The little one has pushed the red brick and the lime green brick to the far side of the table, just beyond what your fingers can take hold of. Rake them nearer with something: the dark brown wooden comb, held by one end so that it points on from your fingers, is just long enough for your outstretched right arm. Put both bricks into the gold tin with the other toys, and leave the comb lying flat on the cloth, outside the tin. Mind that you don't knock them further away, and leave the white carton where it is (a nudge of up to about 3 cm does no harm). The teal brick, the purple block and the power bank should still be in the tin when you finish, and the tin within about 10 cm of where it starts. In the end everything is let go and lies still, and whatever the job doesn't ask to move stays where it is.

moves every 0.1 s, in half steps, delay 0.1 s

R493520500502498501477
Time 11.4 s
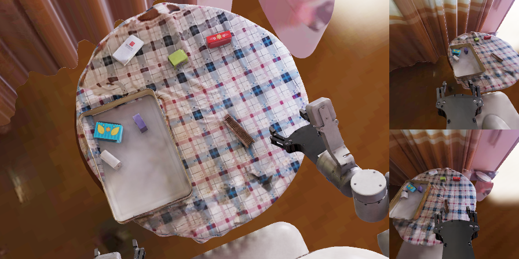C574 R551770332458558570586500551071e611721213 L459774267480558579597501523070e486702144

R484538501505496504477
R476564499506492505485
R470578497506490505500e509512532
R467590498506488505500e506518542
R466592499510486507500
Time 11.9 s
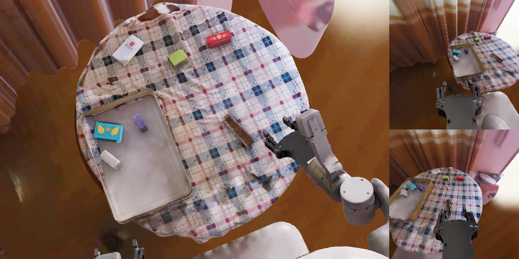C574 R545784332452552571583500556049e611723217 L459774267480558579597501523070e486702144

R464596501510488507500
R464596501508488506500
R467580501506490505500
R473568500506492505500
R480546500505494504500
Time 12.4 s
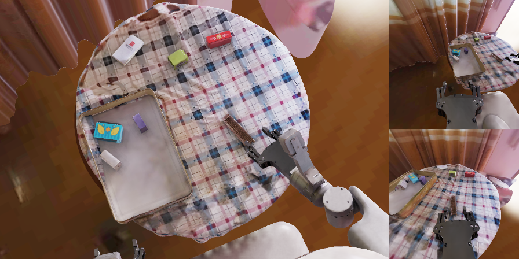C574 R537806332442543569576500565049e607729229 L459774267480558579597501523070e486702144

R487528500e497508530
R492510501e504502518
R497504500
hold
hold
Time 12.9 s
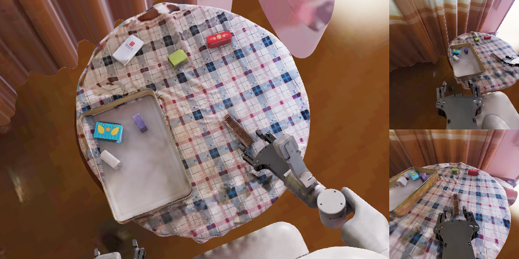C574 R535811332440541569575500566049e605731234 L459774267480558579597501523070e486702144

hold
R496512505
R497522508502500501500
R495522506
R495518504
R495514504502500501500
R496514502
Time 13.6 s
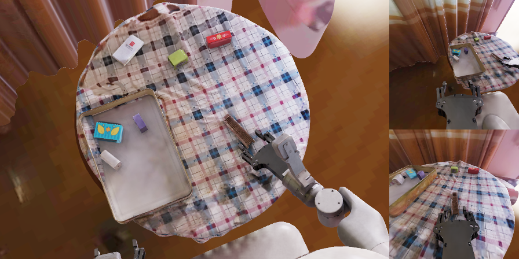C574 R535815334440540569575499566049e602732238 L459774267480558579597501523070e486702144

R496514502e499502519
R496514502e500502520
R499512502
R499506502
hold
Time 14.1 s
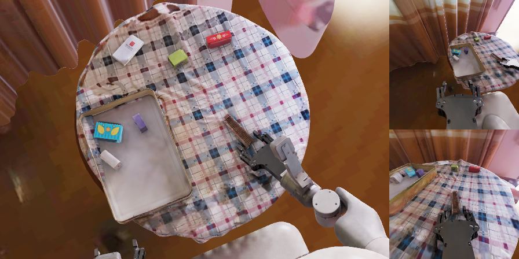C574 R534818334440540569575499566049e601733241 L459774267480558579597501523070e486702144

hold
hold
R500502500499500502461
R500502500499500502461
R501502498500500500473
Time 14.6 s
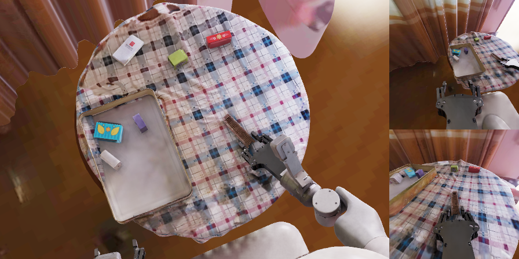C574 R534818335440539569575500566031e601733242 L459774267480558579597501523070e486702144

R501500498500500500484
R501500498500500500484
R501500498500500500484
R501482498
R500462500
R500438503
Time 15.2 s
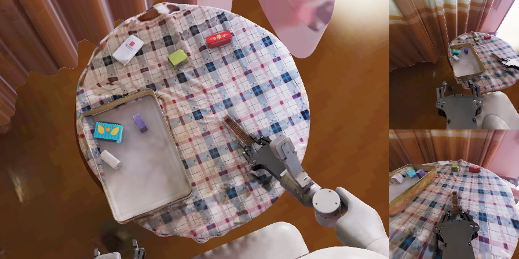C574 R534816334439540569575500566026e602733240 L459774267480558579597501523070e486702144

R502426501
R502428501
R503434502
R503454502
R502470501
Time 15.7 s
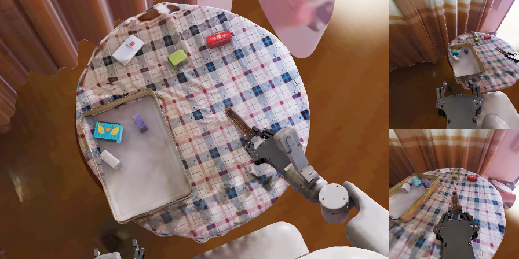C574 R534801334439540569575500566026e610729233 L459774267480558579597501523070e486702144

R502486501
R500492503
R502496504
R502496504
R500496503
R500496503
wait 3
R494500508499502502490e497502508
R481504529494506501490e490510527
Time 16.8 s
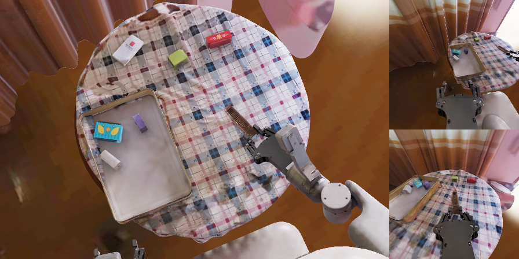C574 R534798335440539569575500566026e610729233 L459774267480558579597501523070e486702144

R459510552486508499490e478518551
R440508570480510500490e467522575
R425504581478512499490e458520593
R413500580476508492490e450514608
R411490576476504485490e447504615
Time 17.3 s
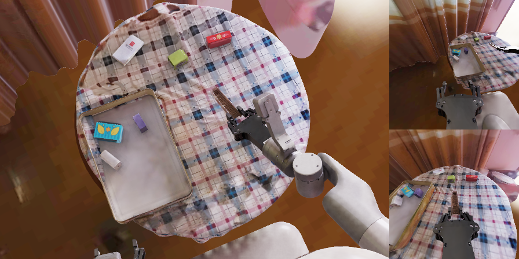C574 R523802349448553567582510556026e604732248 L459774267480558579597501523070e486702144

R419478569479500482490e447492615
R429470559483496480490e449482609
R444464553487494478490e453474600
R460462545489494477490e460472585
R474464535494494481490e468474563
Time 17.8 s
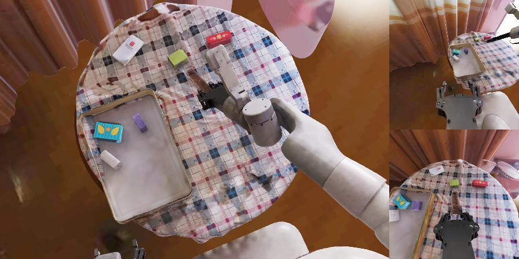C574 R507798363460574554584505555026e592730274 L459774267480558579597501523070e486702144

R485474521498496489490e481482539
R493490510e491492516
hold
hold
hold
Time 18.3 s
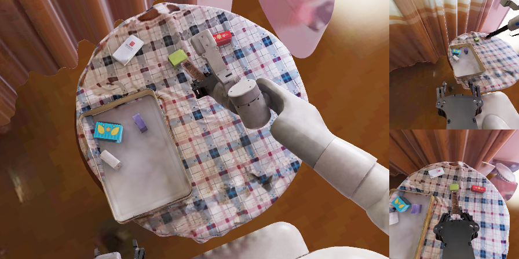C574 R504794367465578552583500556026e588726282 L459774267480558579597501523070e486702144

hold
R488502516498500499490
R476502532497500498490
R462500554497500498490
R454502568495500496490
R458506563
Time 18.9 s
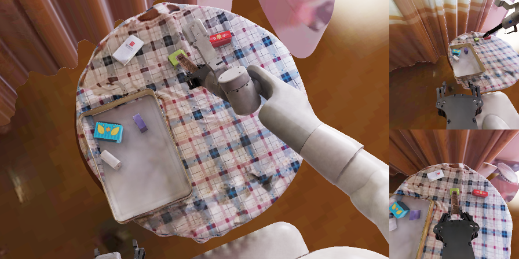C574 R499796374466580549583500556026e579722288 L459774267480558579597501523070e486702144

R465510554498500496490
R483526530
R493526517
R503526500
R505516496497500498490
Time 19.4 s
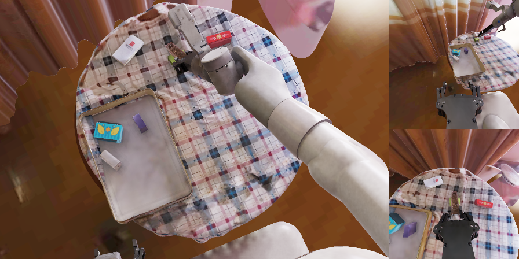C574 R494801383467581548583500556025e562711296 L459774267480558579597501523070e486702144

R506504489492500494490
R508496486489500492490
R513492480484500491490
R521488478482500487490
R523486469487500490490
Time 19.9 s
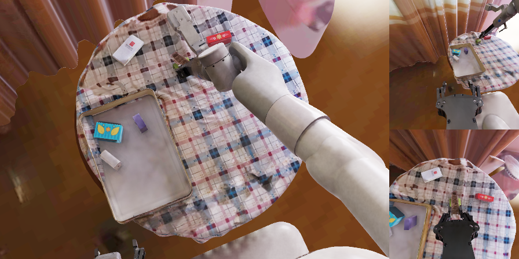C574 R497802378474589539583500556026e562710297 L459774267480558579597501523070e486702144

R526488462489500494490
R538502446492500497490e577546480
R542502439e587550470
R548506431
R546506427
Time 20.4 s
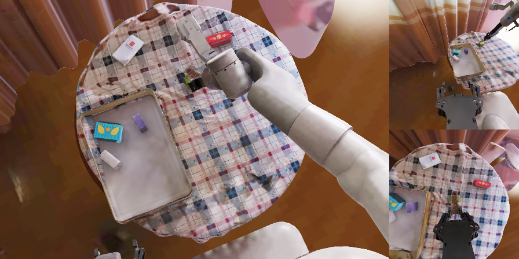C574 R505800367478592533583499556026e576718292 L459774267480558579597501523070e486702144

R544506433
R542506437
R535492456
R528478476502502501490e546502489
R524464518505506504490e536490509
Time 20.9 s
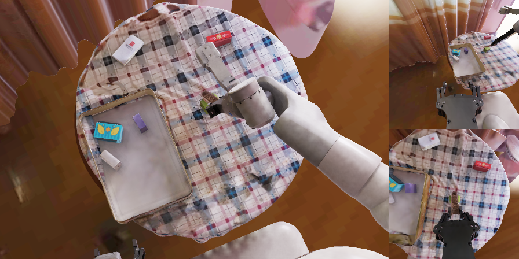C574 R515799353478592533583500556026e591726282 L459774267480558579597501523070e486702144

R528460546508508503490
R533468577512514507490
R537484595516516509490
R542500591515516506490
R540504584514516505490
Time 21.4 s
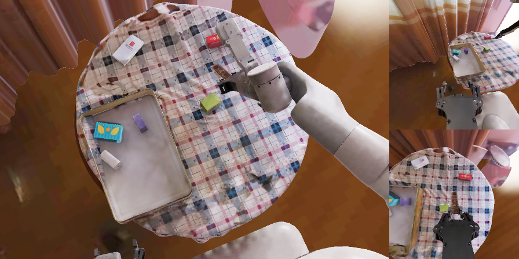C574 R522792368476587544588500547026e596723285 L459774267480558579597501523070e486702144

R526504556508512503490
R518502536504508501490
R507500518
R501500506
hold
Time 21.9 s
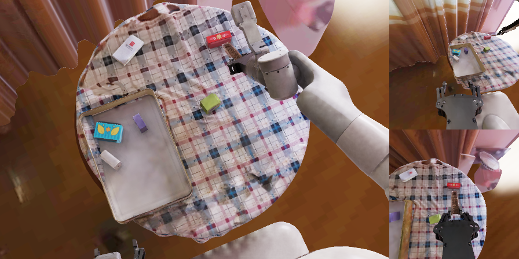C574 R527793379478584550591499541026e596722288 L459774267480558579597501523070e486702144

Re506496505
Re506496505
R503498502
hold
hold
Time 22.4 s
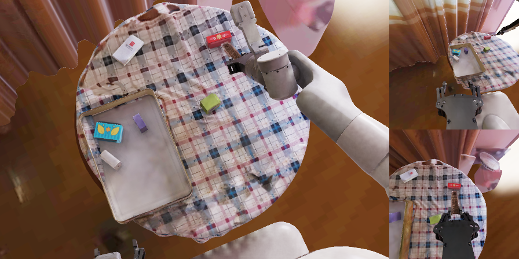C574 R527793379478584550591499541026e596721289 L459774267480558579597501523070e486702144

hold
hold
hold
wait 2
R491502518
R484504535
